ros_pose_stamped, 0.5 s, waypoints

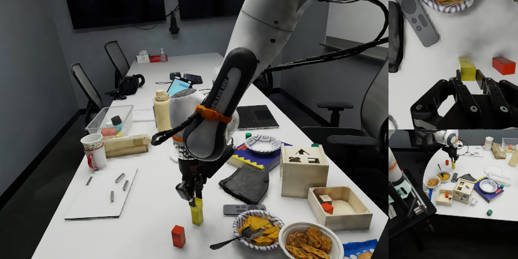R 576 121 93, -1 -1 -100, -19 98 0, 36. Camera 86 540 625, 68 -61 -42, -70 -71 -8
pose: {position: {x: 0.5762, y: 0.1205, z: 0.0927}, orientation: {x: 0.097, y: -0.995, z: 0.003, w: 0.004}}
gripper: {position: 0.0359}

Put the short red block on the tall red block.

pose: {position: {x: 0.5663, y: 0.1073, z: 0.1238}, orientation: {x: 0.093, y: -0.996, z: 0.000, w: 0.000}}
gripper: {position: 0.0502}
